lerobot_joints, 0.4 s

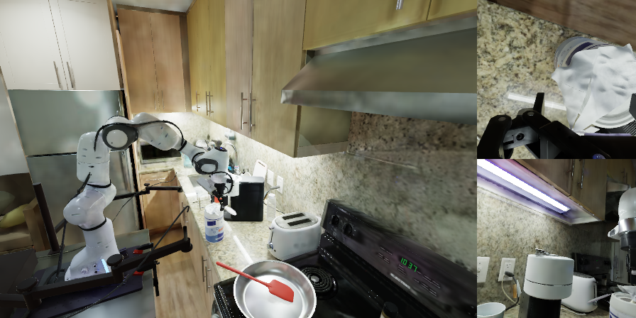R joints -24 12 23 -120 3 128 -18, 562 12 237, -5 13 -99, -24 96 14, 87. Camera 203 -1040 863, 40 86 -30, 91 -42 0
{"j1.pos": -23.7, "j2.pos": 11.5, "j3.pos": 23.1, "j4.pos": -119.7, "j5.pos": 2.9, "j6.pos": 128.2, "j7.pos": -18.4, "grip.pos": 99}

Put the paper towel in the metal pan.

{"j1.pos": -23.0, "j2.pos": 13.3, "j3.pos": 22.6, "j4.pos": -122.8, "j5.pos": 2.1, "j6.pos": 134.1, "j7.pos": -16.3, "grip.pos": 99}
